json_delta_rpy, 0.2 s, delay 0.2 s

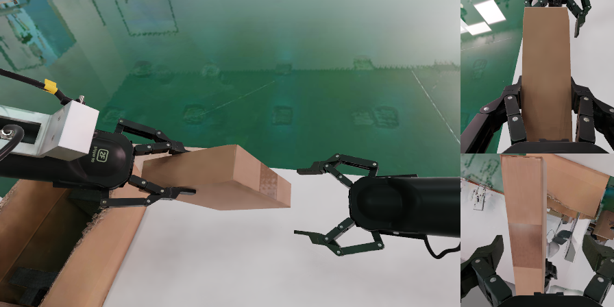R 434 20 340, 7 92 -38, -94 -7 -34, 94. L 409 180 416, 33 -79 -52, -93 -17 -33, 51. Camera 229 39 700, 61 24 -76, 25 -96 -11

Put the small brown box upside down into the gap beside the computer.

{"right": {"position": {"x": -0.3, "y": -2.0, "z": 0.3}, "grip": 1.00}, "left": {"position": {"x": 0.2, "y": 14.8, "z": 4.8}, "rotation": {"roll": 0.0, "pitch": 0.0, "yaw": 2.5}, "grip": 0.11}}
